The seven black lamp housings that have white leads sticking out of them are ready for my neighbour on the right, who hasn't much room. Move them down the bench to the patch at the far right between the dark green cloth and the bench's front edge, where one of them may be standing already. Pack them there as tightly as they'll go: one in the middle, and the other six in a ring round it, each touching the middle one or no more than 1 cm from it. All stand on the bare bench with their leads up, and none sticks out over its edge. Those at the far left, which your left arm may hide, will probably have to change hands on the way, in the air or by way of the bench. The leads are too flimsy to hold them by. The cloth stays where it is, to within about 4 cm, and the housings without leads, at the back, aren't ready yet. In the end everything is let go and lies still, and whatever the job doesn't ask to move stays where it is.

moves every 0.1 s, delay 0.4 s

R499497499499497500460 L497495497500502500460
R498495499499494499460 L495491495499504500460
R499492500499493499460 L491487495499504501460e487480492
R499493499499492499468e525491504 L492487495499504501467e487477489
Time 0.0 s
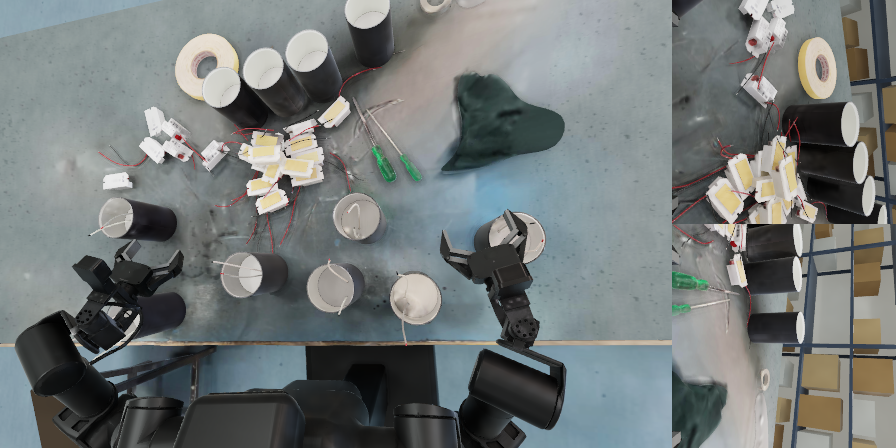C577 R529676272471526592595497530107e527704156 L363680259515559579598502480107e337682156

R500492499499493499481e525490501 L491490494499503501480
R501495498498493498491 L492491494499504500490
R499493498498491498500 L492490494499505501500e493485492
R498491498498489498500 L491488494499505501500e492481488
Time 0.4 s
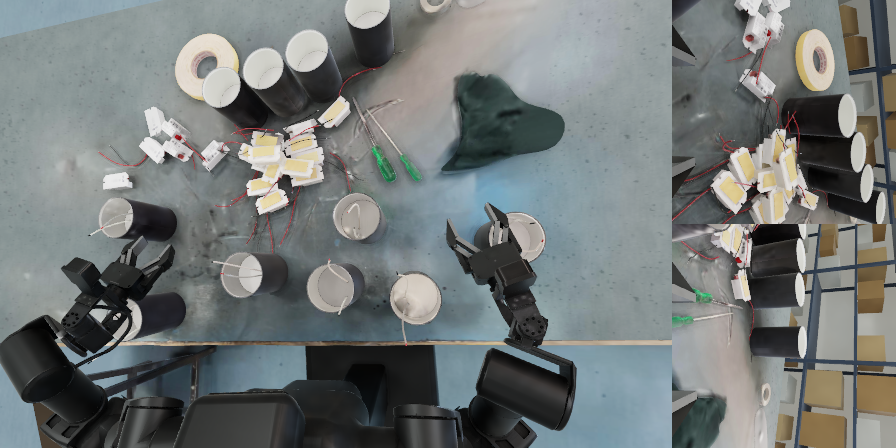C577 R527674271463528588592498540061e532703158 L362676257520560578596502473062e334679155

R500493499499493499500 L493493495499503501500
R500494499499493499500 L492494495499503501500
R497493498498490498500e523486505 L492493493499505501500e496486488
R498491498498490498500e525483506 L491490493499506501500e496481484
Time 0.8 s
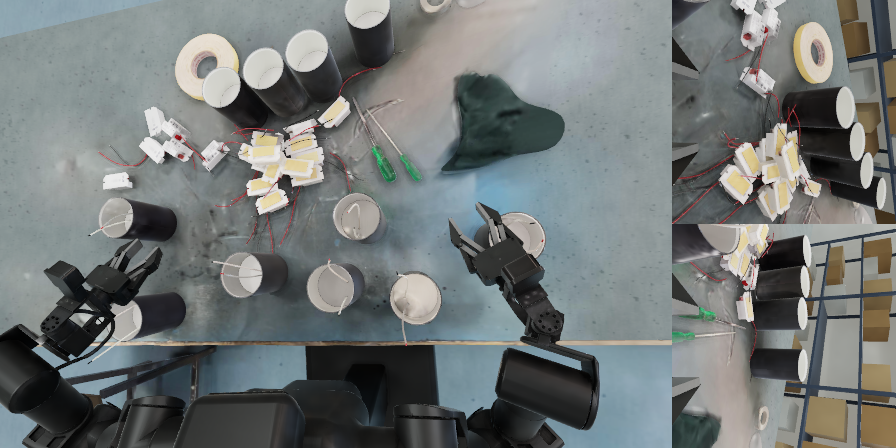C577 R526672270452531582586497552047e542699160 L359672255526561575594501466048e331673153

R500495498499493498500 L493496493498504501500
R499496498499493498500 L493496494499504501500
R497496497498490498500 L492495492499506501500e499484484
R497494497498489498500 L491494491498506501500e499480481
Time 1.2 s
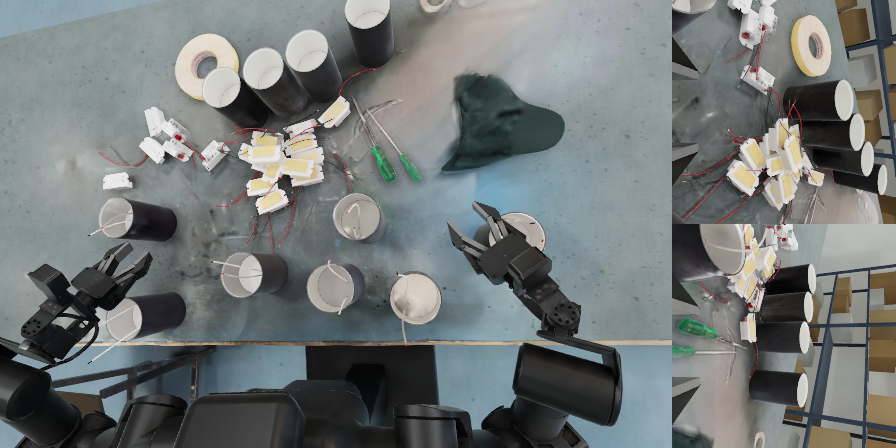C577 R524669269442534574578497563047e550695163 L356669252530562572592502460048e330668150

R498496499499493499500 L492498493498504501500
R497497498499492498500 L492498493499504501500
R495496496498489498500 L491498491498506501500
R496496497498489497500 L489497491498507501500
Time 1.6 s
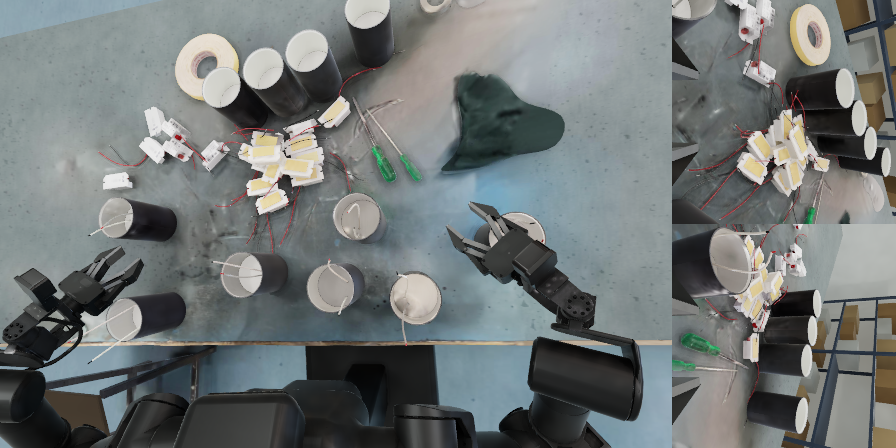C577 R523667268434537565569497572047e557689165 L353666249536563569588502453048e329663145

R497498498498493498500 L492498493499504500500
R497499497498493498500 L492500493499504500500
R495498496499490498500 L490500491498507501500e502488489
R495497496499489497500 L488500490498507501500e501487490
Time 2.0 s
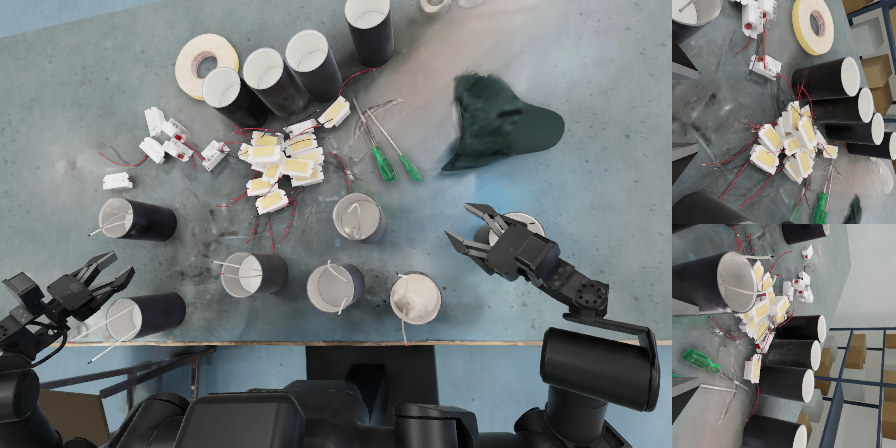C577 R522665266426540554558497581047e562684167 L350665246540565564584502445048e329659140

R497499497498492498500 L491501493498504501500
R497499497499492498500 L492501493498504501500
R496499496499490497500 L491500491499507501500
R496499495499490496500 L488501490499507501500
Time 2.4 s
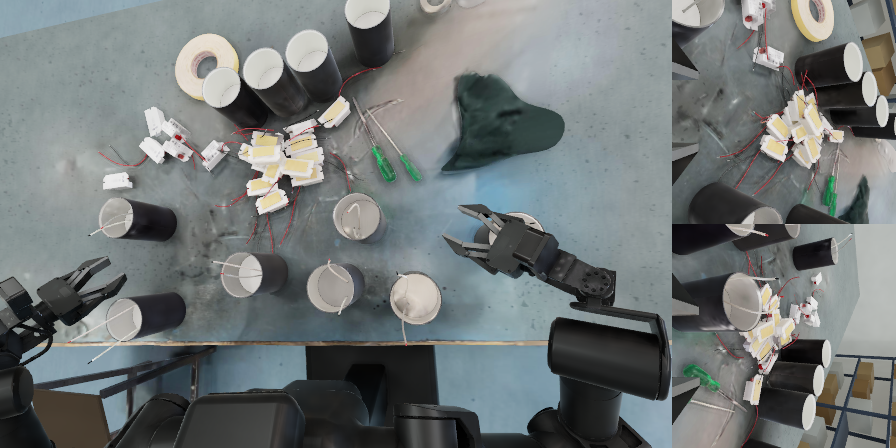C577 R520664265421544544547497588047e567680169 L347664243546567559578502438048e330655137

R497499497499493497500 L491502493498504500500
R496500497499492497500 L492502493498505500500
R495500495499490497500 L491502491499507501500
R495501494499490496500 L489503490499507501500
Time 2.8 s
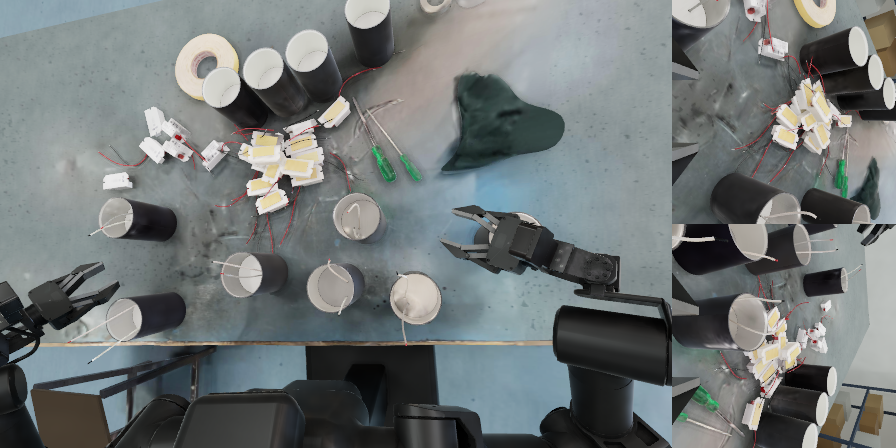C577 R518664263418548532535497594047e570675172 L343664239549569553572502431048e330653135

R497501496499493497500 L492503493499504501500
R496500495499492497500 L492504494499504501500
R495501493499490496500 L491505491498507501500
R494501493500489496500 L489506490498507501500
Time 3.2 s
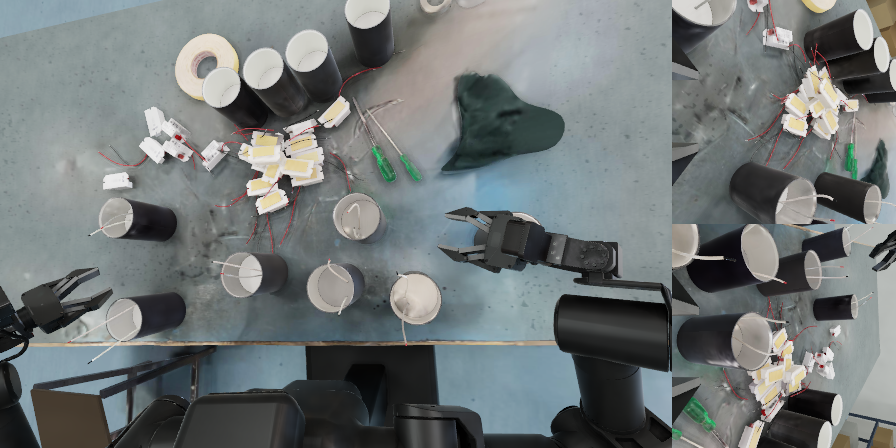C577 R516664260417552519520497598047e573670175 L339665235554570546564501423048e330651133

R496501496500493497500 L493505494499504501500
R496502495499493496500 L493506494499504500500
R494503491500490495500 L492507492499506501500
R493504491500490495500 L490509491498506501500e499490498
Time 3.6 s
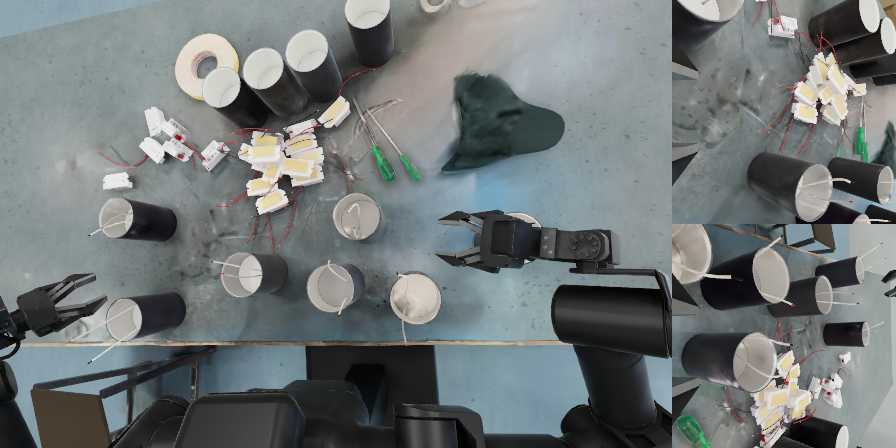C577 R514664258418556509509497600047e575666177 L336666232556572542559501419048e330650133

R495503494499493497500e506482502 L494507494499504500500e499488497
R495504493500493496500e506482500 L494507494499503501500
R496508491500493495500 L494507494499504501500
R494509489500492495500 L493508493498505501500
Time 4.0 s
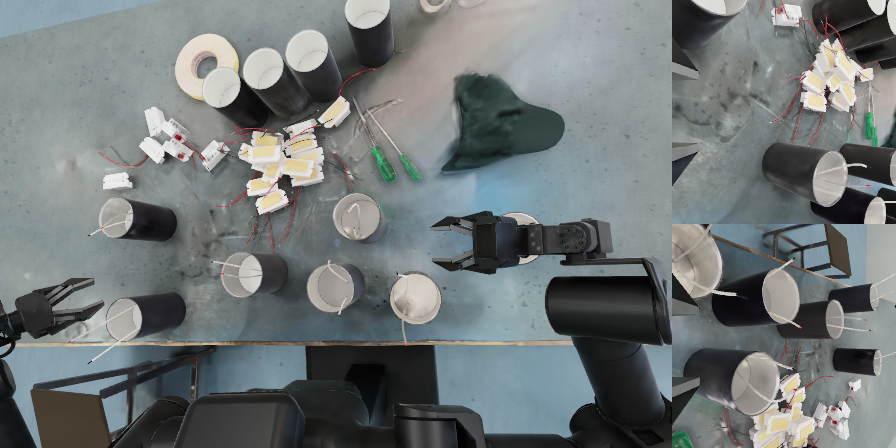C577 R512665255421561498496497600047e577661180 L333668230558573536552501415048e330650133

R493509488500492495500 L493509494499505501500
R495506492500495497500 L496506497e499488499
R496507493500496497500e503490500 L497505497499502500500e499486498
R496509492500496496500e503489499 L495507495498503501500
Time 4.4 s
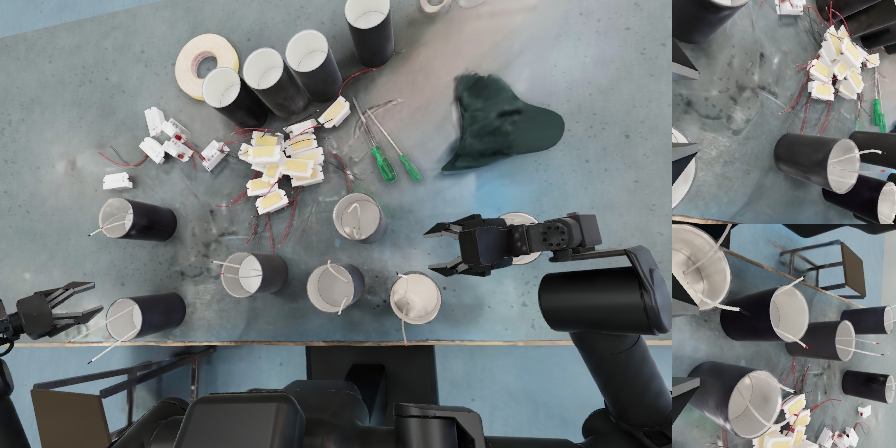C577 R510667252425565491486498599047e579656180 L330671227559574532547501412048e330647132

R495509491500496496500 L495507496499503501500
R495508493500496497500 L496507496499502500500
R496507494500496497500 L497506496499502500500e499490500
R497507494500497498500 L497505497499503500500e499487500
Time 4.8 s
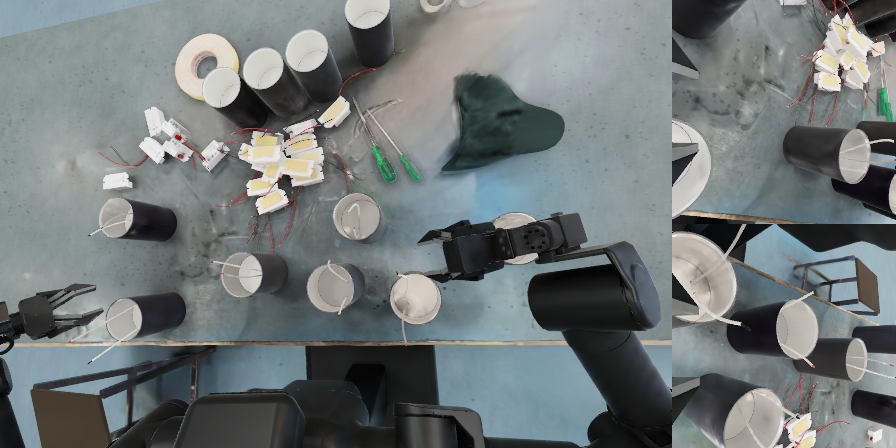C577 R508670248429569485478498598047e580653181 L328673225560575528542501409048e330644132

R497506495500497498500 L497504498
R497506495 L498504498
R498506495500499499500 L499504498500501501500
R498505496500499499500 L498505498
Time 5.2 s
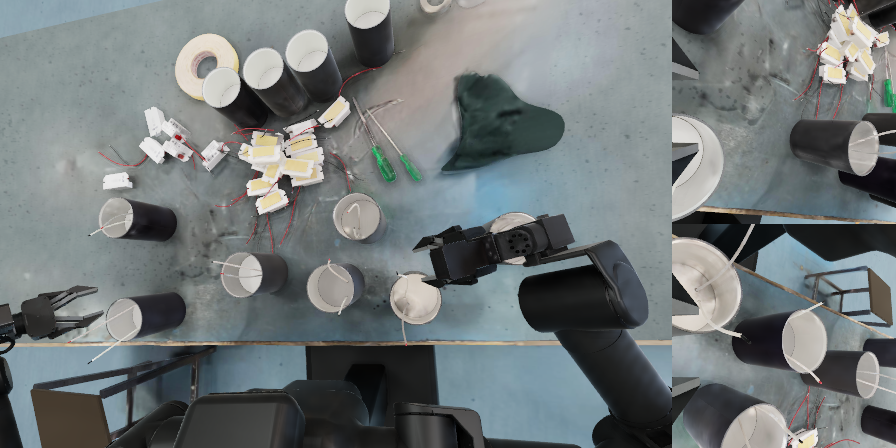C577 R506673246433572482473499596047e580652181 L327675224561575526539500408048e329642132

R498505496e502493498 L498504498500502500500e499489500
R498505497500499499500e502492498 L498503498e499487501
R498504496500498498500 L498504497
R498504497 L498503498
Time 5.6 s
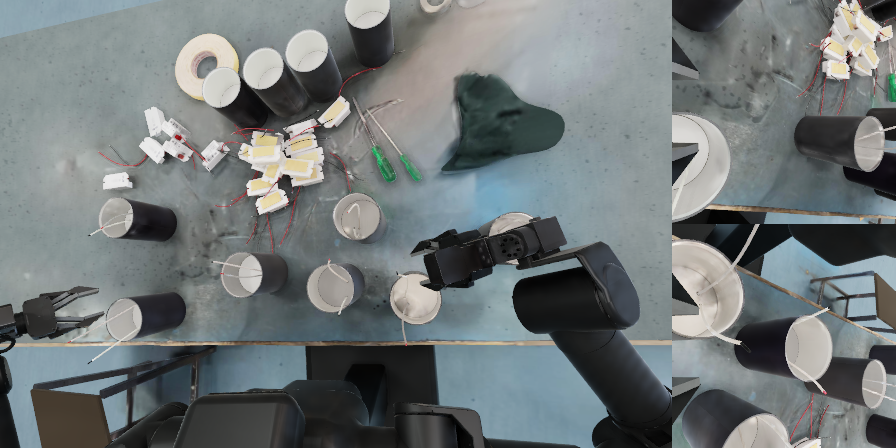C577 R506675244435573481471499596047e580651180 L326677223560576524537500407048e329640133

R498504497 L498503499499501501500
R498504497500499499500 L498504498
R498504497 L499503498e499491502
R498505497500499499500 L499503498500501500500e499489502
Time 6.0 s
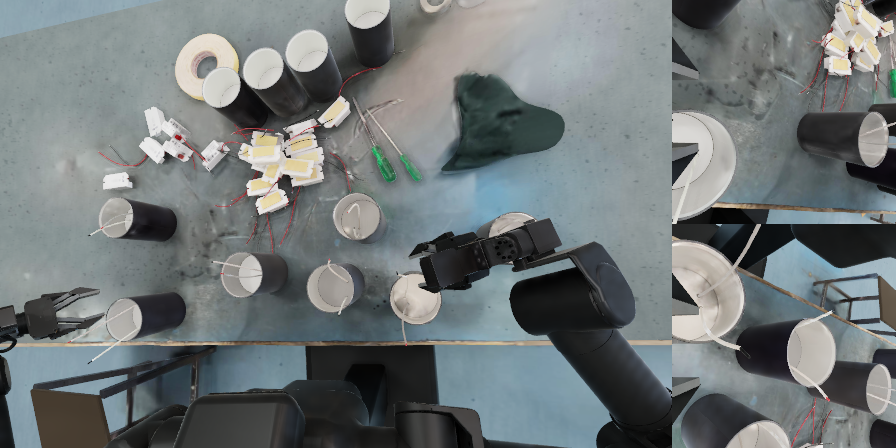C577 R505677243436574480470500595047e580650180 L326678222561576523535500406048e329637133

R498505496 L498503498
R498504496500499499500 L498503499500501500500
R498504497e501495499 L498503499
R499503498500499499500 L499503499
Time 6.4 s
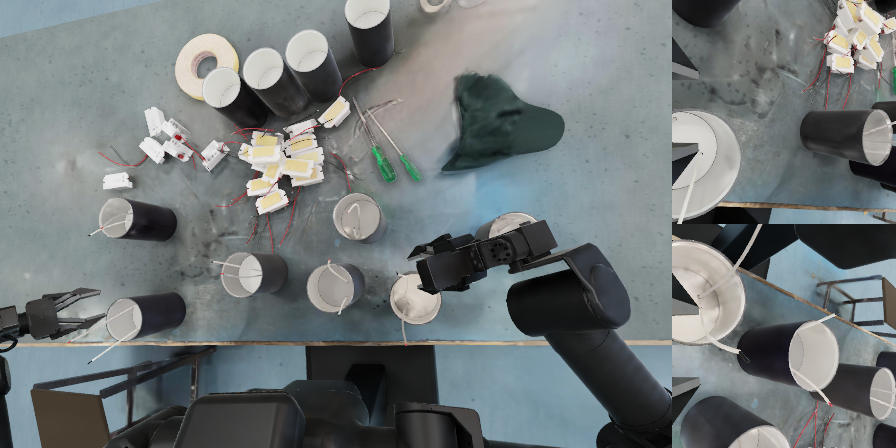C577 R504678242437575480469500595047e580650180 L325679222561576522534500406048e329636133

R500501498 Le499494502
Le499493502
hold
hold
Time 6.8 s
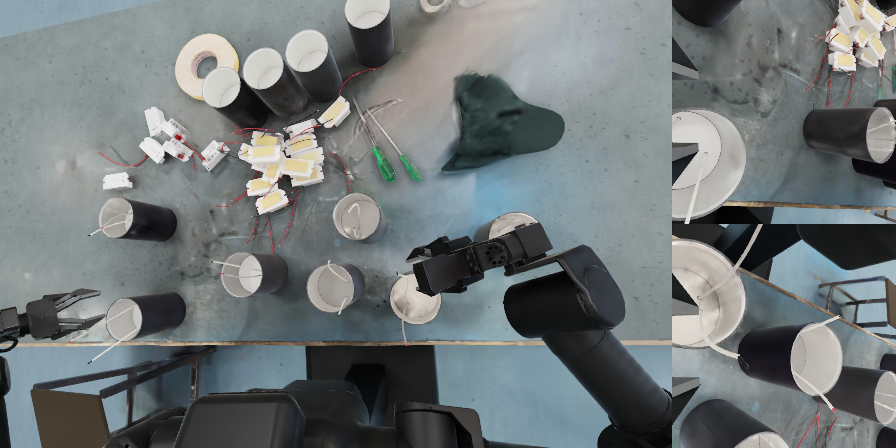C577 R504680241438576479468500595047e581649179 L324680221561576522534500406048e329635133

hold
hold
R498505504
R496510508
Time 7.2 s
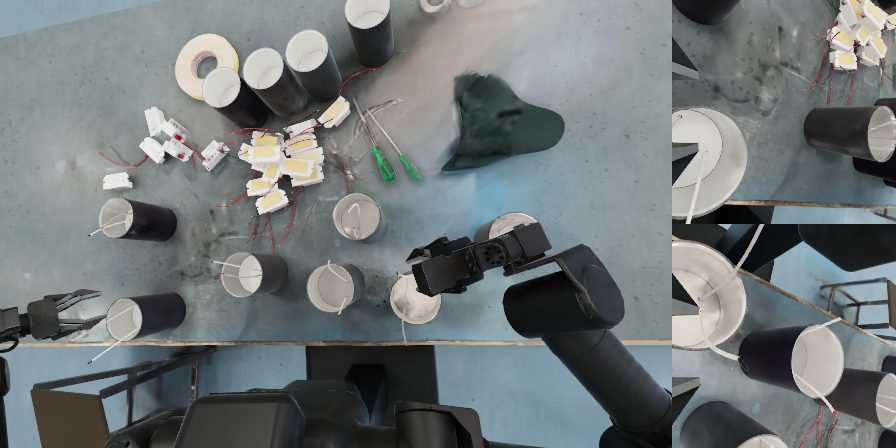C577 R504680241439576479468500595047e581648180 L324680221561576521533500406048e329633134

R493516504
R491517498
R492515496
R493513496
R495511497
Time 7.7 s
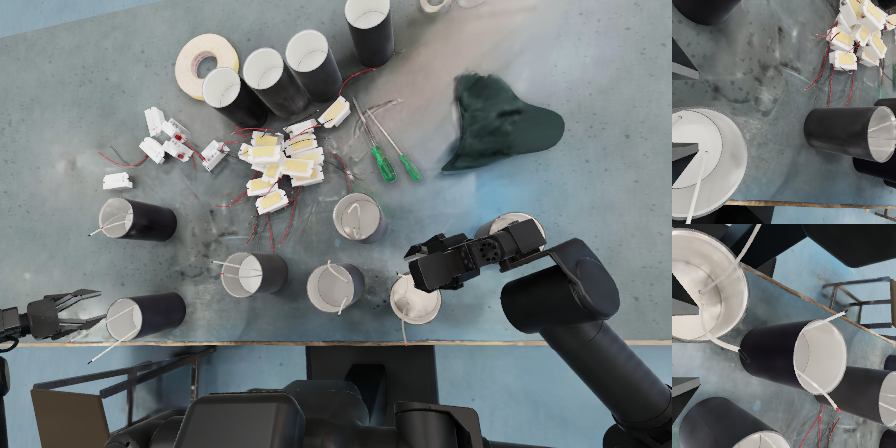C577 R502682243439576479467499595047e581647181 L324680221561576522533500406048e328633134

R496508497
R496507498
R496506498
R497506498
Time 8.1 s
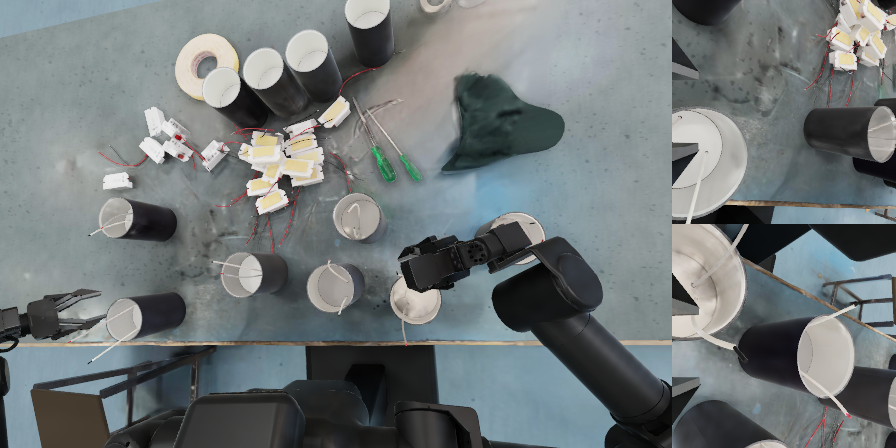C577 R499688242439576479468500595047e581646182 L324680221561576522533500406048e328633134

R497506499
R497506499
R498504499
R499502499
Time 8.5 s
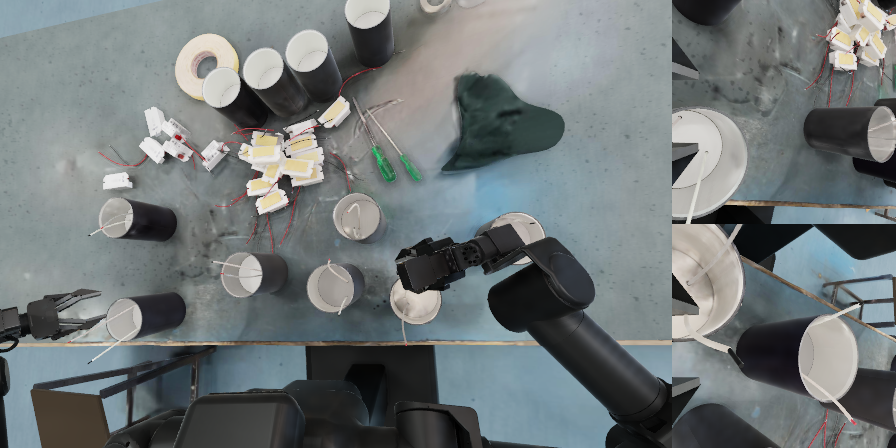C577 R498690241439576479467500595047e581645183 L324680221561576522533500406048e328633134

hold
hold
R499501499500500500460
R498501499500500500460
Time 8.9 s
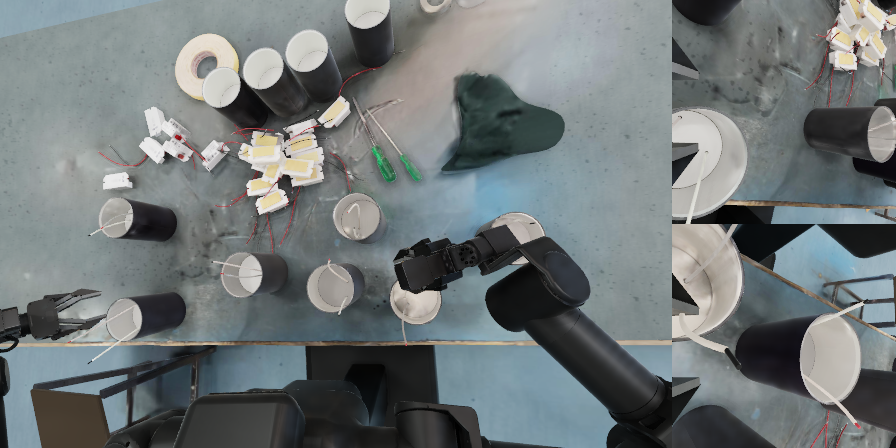C577 R497692241439576479467500595047e581645183 L324680221561576522533500406048e328633134

R499501499500501500466
R500501500500501500486
R500478500500500500492
R500456500500500500492
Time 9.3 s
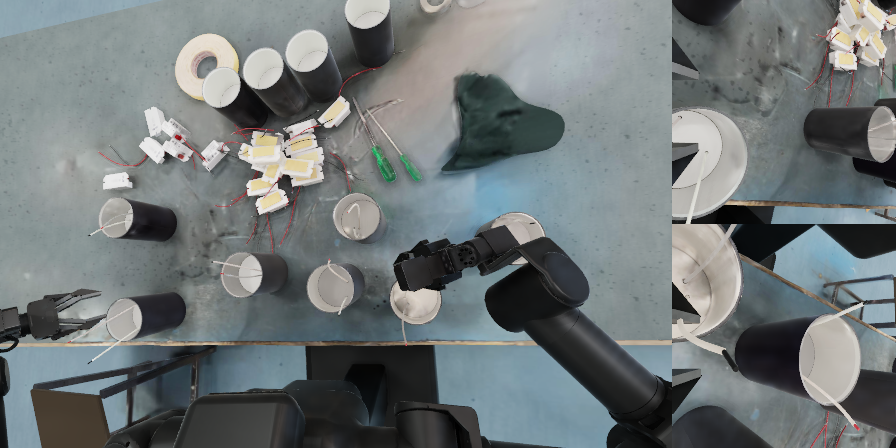C577 R497692241439576479467500594025e581645183 L324680221561576522533500406048e328633134

R499465503502500501492
R500488504
R500498501
R501498501
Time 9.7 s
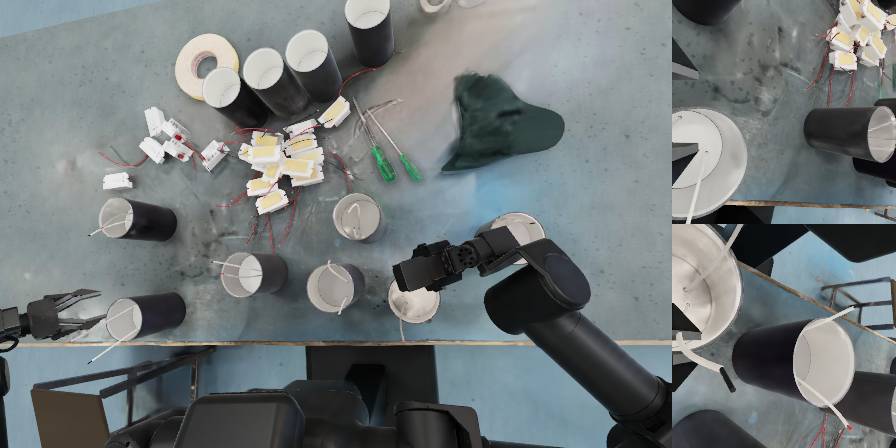C577 R497687240439576477467502594009e581645183 L324680221561576522533500406048e328633134

R501498501
R500498502
R500498502
R500498502
R501498502
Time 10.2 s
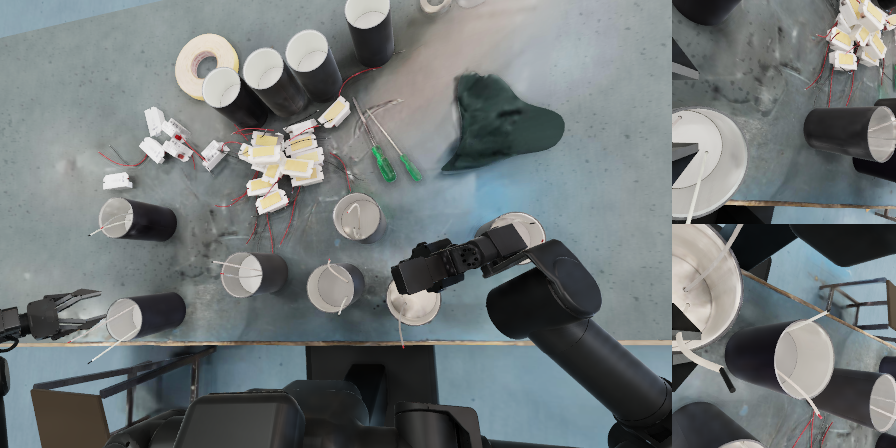C577 R496681240439576478467500594009e581645183 L324680221561576522533500406048e328633134

R501498502
R500498501
R500498501
R500498501
R514498500501505500492
R528498499501509500492
R532499497500511501492
R532499497500511501492
R532499497500511501492
R533500497500511501492
R534500497500511501492e493504470
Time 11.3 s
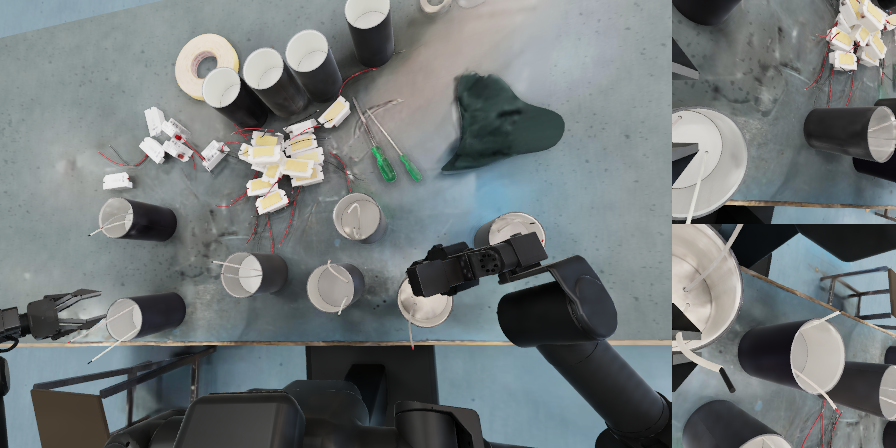C577 R504681240438577484475500597009e580652176 L324680221561576522533500406048e328633134

R534500497500511500492e494497471
R535500497499512500492
R535500497500512500492
R535500498500511500492
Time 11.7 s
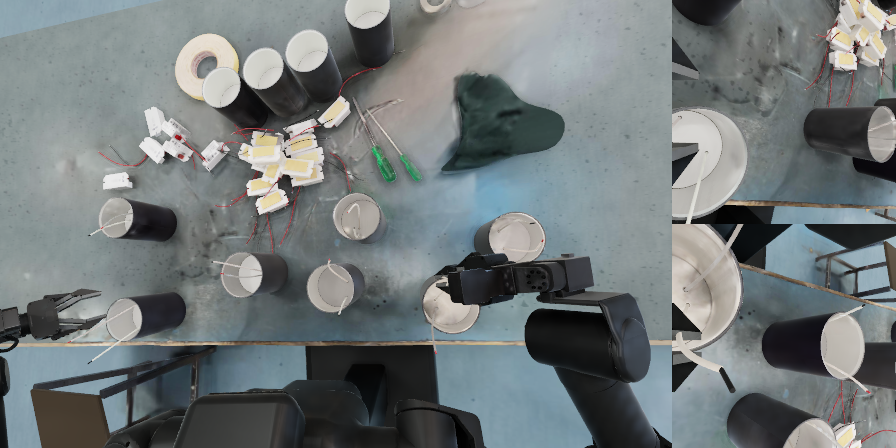C577 R517681239436576493489500599009e576661163 L324680221561576522533500406048e328633134

R535500499500511501492e497488480
R535500500500512501492e498483480
R537502498499512499492
R536501501500512500492
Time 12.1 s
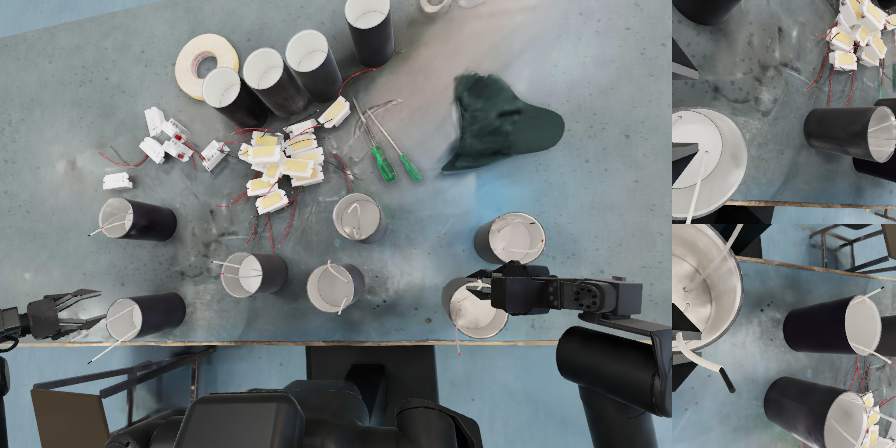C577 R531681237436577503505500600009e573661154 L324680221561576522533500406048e328633134

R535500503500512500492
R534499507500512500492e502485495
R534499510500512500492e505481497
R533501513499512500492
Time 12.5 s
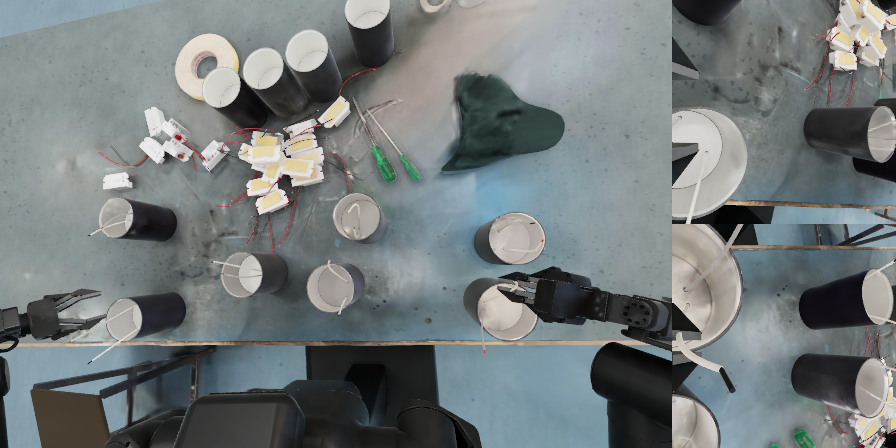C577 R545681238437576514521500598009e572657147 L324680221561576522533500406048e328633134

R531500516499512500492
R527499518500511500492
R524498519501510500492
R515499512500506500492e504492506
